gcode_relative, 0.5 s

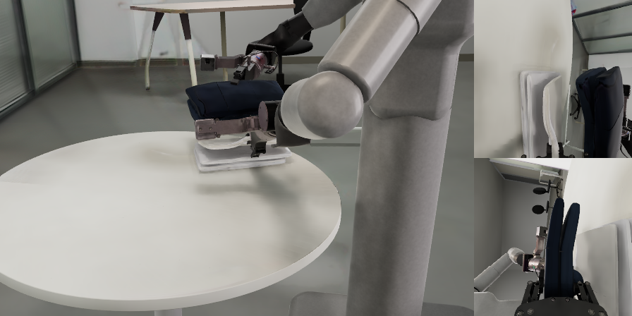R 385 -228 161, 13 98 -15, 8 -16 -98, 41. L 322 -90 84, 37 -79 -49, 21 -44 87, 9. Camera 136 1137 545, 16 -91 -38, -98 -18 0

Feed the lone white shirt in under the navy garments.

T1 G91 G1 X0.0 Y0.0 Z0.0 A0.0 B0.0 C0.0 S0.0
T2 G91 G1 X3.7 Y-8.0 Z-20.4 A4.2 B1.9 C0.0 S23.0
